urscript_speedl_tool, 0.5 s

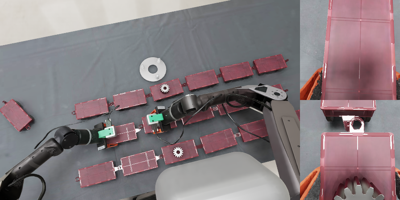R 19 870 152, -60 79 -15, -23 1 97, 75. L -168 887 99, 57 81 11, 23 -3 -97, 75. Camera 923, 0 96 29, 100 0 0

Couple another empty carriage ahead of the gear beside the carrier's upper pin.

speedl(in_tool([-0.003, 0.001, -0.001, 0.00, 0.00, 0.00]), a=5) # right
rq_move(96) # right
speedl(in_tool([-0.001, 0.001, 0.001, 0.01, -0.01, -0.01]), a=5) # left
rq_move(97) # left
